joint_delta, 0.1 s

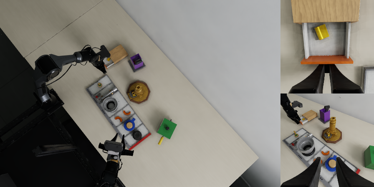R joints 35 48 -33 10 25 -13, 211 -135 258, 63 52 -57, 63 -78 0, 25. L joints 0 115 -63 0 36 4, 371 306 24, 15 -1 -99, -5 -100 0, 8. Camera 278 -204 1387, 12 16 -98, 79 -61 0

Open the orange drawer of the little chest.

R500500500500500500501 L504485525496495511495
